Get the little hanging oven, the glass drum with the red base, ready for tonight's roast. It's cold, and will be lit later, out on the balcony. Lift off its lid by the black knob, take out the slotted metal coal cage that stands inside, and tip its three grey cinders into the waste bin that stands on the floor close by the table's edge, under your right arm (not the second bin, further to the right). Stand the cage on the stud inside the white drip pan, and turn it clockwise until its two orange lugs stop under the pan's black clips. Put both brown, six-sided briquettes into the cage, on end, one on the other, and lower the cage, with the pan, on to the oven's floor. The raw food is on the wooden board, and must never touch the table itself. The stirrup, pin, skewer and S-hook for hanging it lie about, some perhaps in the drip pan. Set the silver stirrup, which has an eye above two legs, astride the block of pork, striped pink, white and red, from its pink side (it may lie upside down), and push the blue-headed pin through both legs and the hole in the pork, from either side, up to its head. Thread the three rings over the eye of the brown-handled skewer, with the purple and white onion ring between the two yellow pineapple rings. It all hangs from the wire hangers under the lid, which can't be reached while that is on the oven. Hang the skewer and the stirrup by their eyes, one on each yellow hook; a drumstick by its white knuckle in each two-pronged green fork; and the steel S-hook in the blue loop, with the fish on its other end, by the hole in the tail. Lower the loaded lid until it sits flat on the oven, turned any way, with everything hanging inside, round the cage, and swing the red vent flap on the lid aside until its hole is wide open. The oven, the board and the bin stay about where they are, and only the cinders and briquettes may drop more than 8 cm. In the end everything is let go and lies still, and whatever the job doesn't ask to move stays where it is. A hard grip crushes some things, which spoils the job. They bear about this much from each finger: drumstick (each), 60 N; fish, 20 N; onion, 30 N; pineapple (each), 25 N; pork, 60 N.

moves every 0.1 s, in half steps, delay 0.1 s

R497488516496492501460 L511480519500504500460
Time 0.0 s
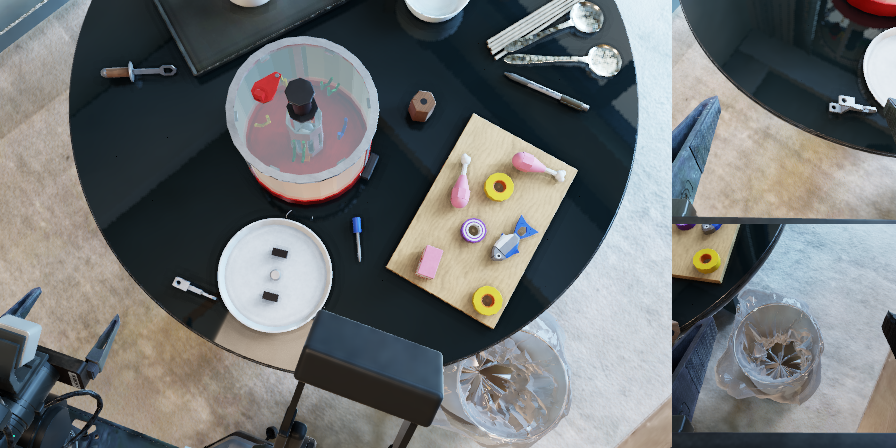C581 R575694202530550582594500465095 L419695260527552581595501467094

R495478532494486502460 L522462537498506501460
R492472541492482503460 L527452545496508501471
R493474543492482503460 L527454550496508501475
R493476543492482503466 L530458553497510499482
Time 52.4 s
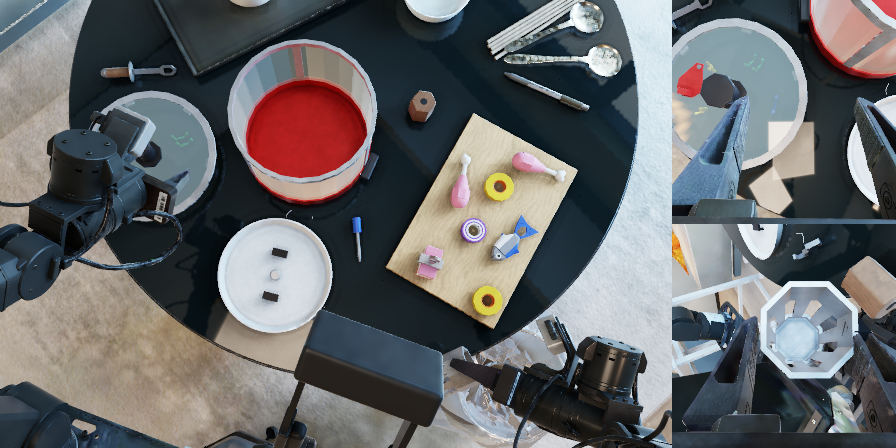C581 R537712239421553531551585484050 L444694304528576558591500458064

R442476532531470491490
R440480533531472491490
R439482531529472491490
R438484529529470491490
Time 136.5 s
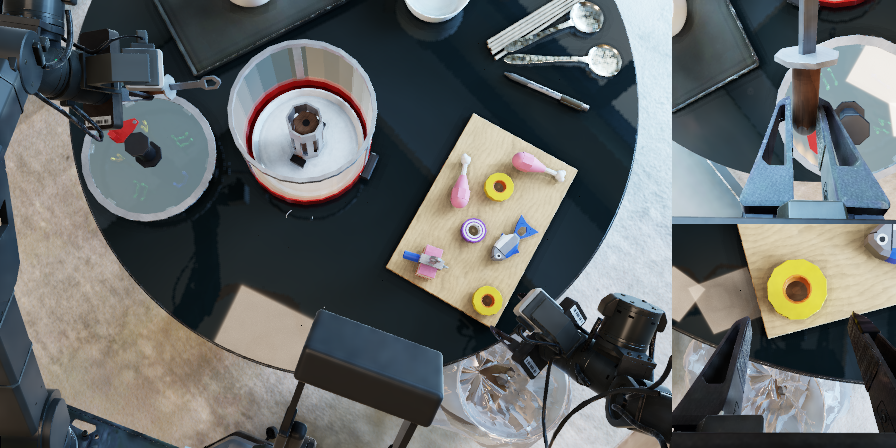C581 R562729257455577545570500571059 L443690324546586521502523403015

L539484466500504487490
L549488459498506484490
L561488446497508480490
L540486464501506487490
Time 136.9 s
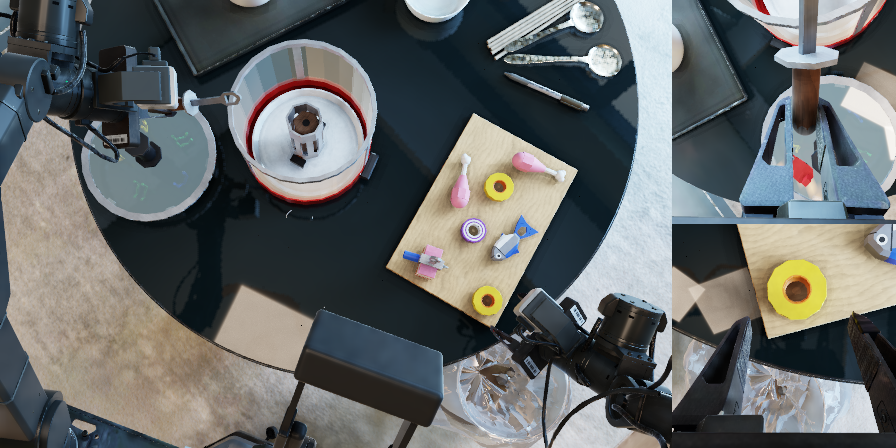C581 R562729257455577545570500571059 L451687317556581519501522402015

L542494463501506487490
L550502456498506484490
L562502443497510480490
L539498462499506485490
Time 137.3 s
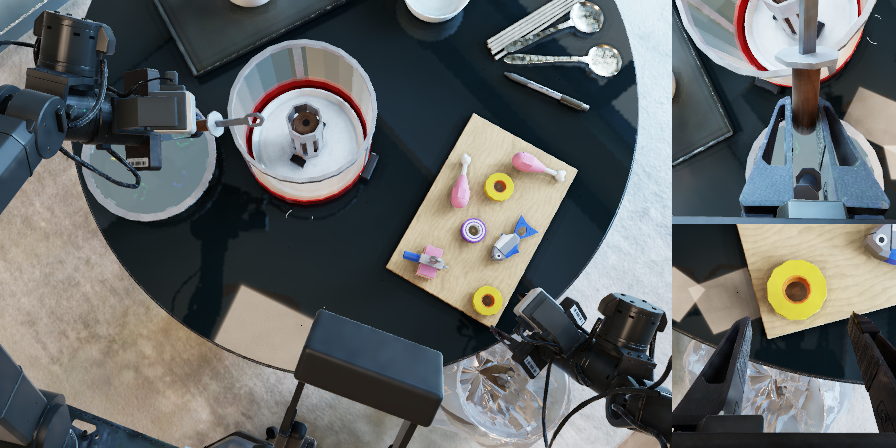C581 R562729257455577545570500571059 L459687311564575517500522402015

L539506462500506487490
L548514457498506484490
L558518444497508480490
L556524445498508482490
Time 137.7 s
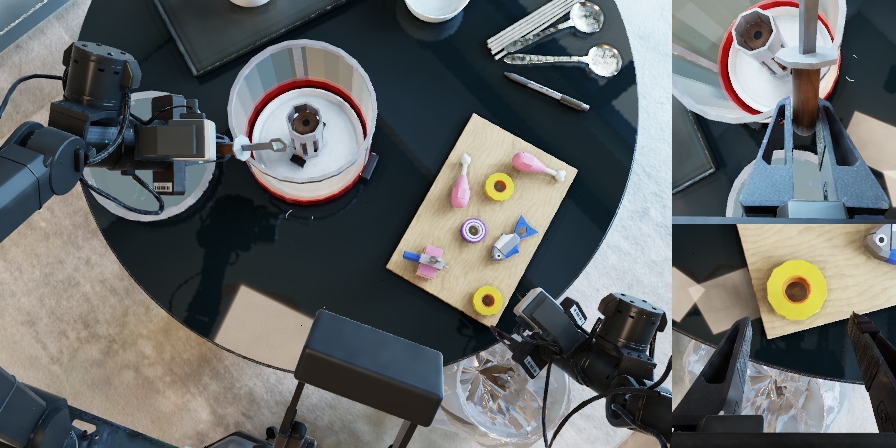C581 R562729257455577545570500571059 L468689304572568514499521402015

L555530448499508481490
L555534448498508482490
L534526464498504490490
L532530465498504490490
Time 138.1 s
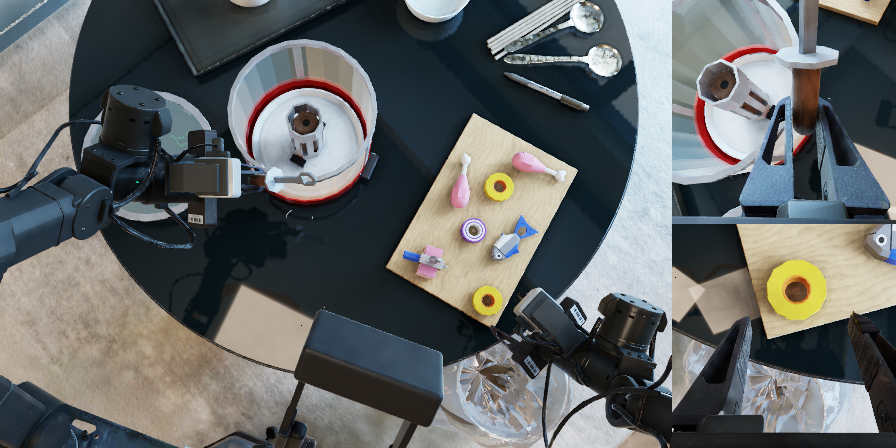C581 R562729257455577545570500571059 L477694295580559511498522403015

L539540462497506486490
L548552452494508485490
L530538465495504491490
L527536469497504492490
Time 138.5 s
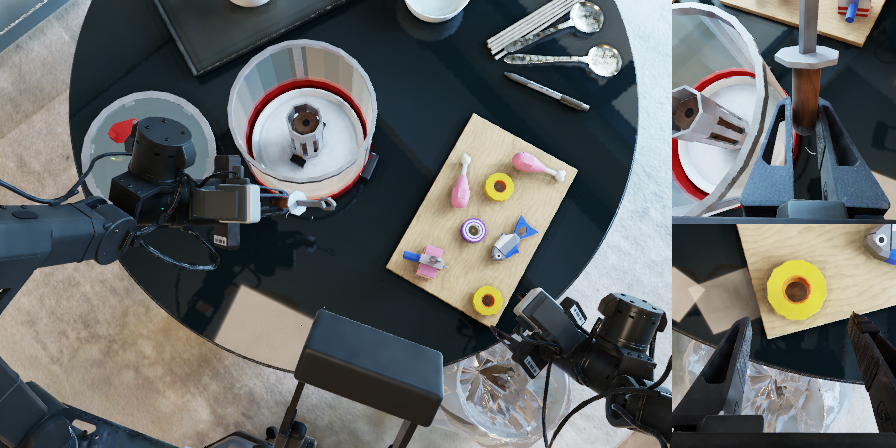C581 R562729257455577545570500571059 L485702289585552508497521402015

L533542469500504489490
L539550462498506488490
L524548466493506494490
L521534475498504494490
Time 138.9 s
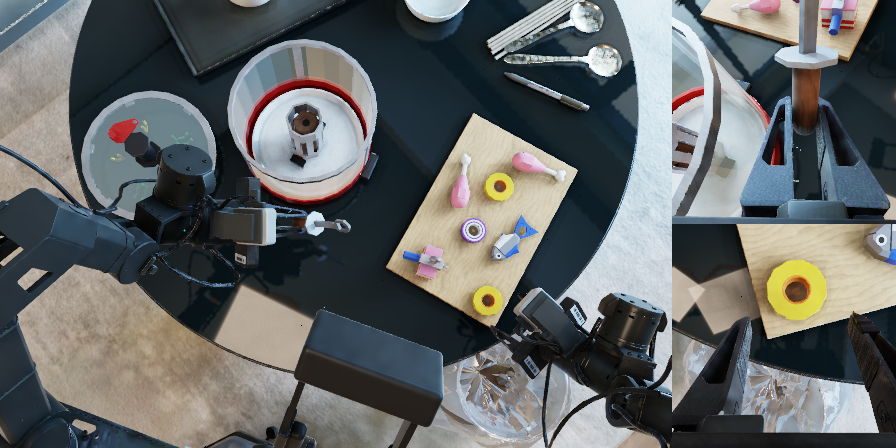C581 R562729257455577545570500571059 L490710284588547506495521402015

L520526480499502492490
L522526479497502492490
L516528479497502497490
L513520484499504496490
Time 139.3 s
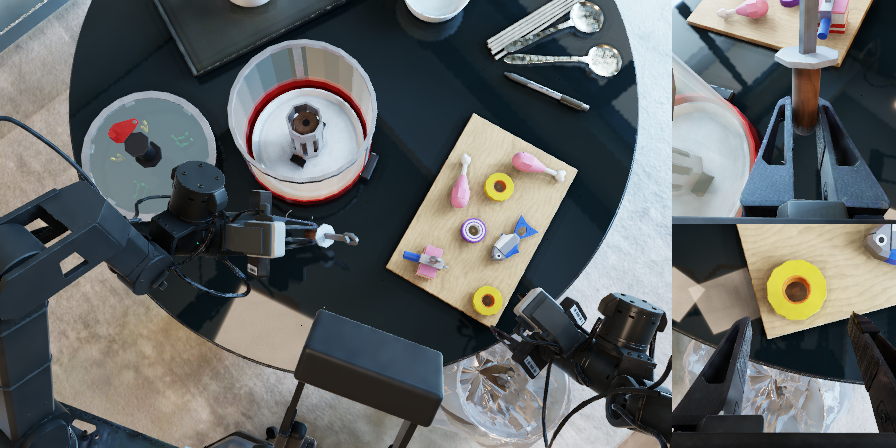C581 R562729257455577545570500571059 L493714282590542505496522403015

L512514487
L511512490
L510512488497502497490
L510512488
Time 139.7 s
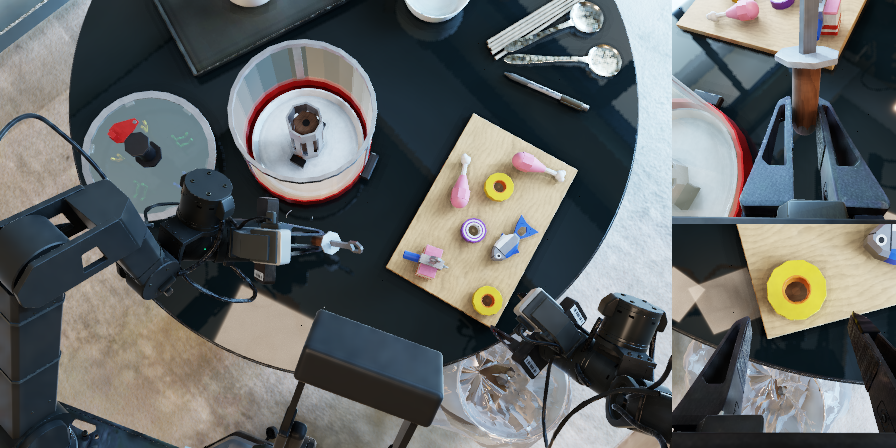C581 R562729257455577545570500571059 L495716280591540504495522403015

L508512488499502496490
L507508491
L504504492
L502500495
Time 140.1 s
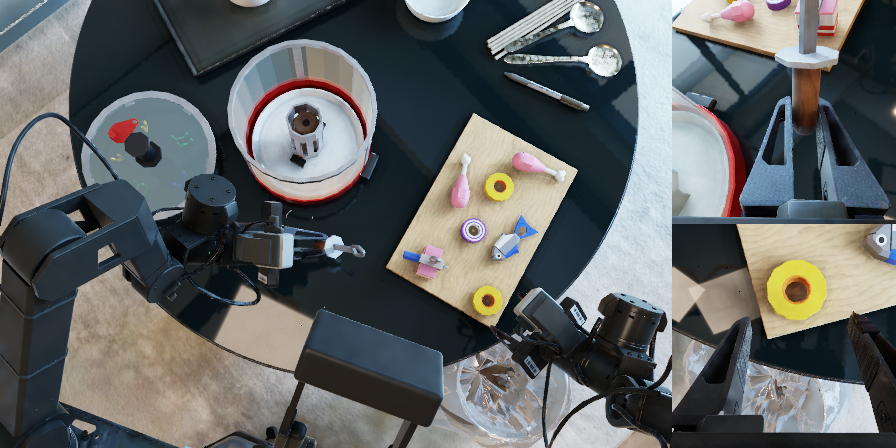C581 R562729257455577545570500571059 L496718279592539504495522403015

L502498495
L503498497
L503498497
L503498497
hold
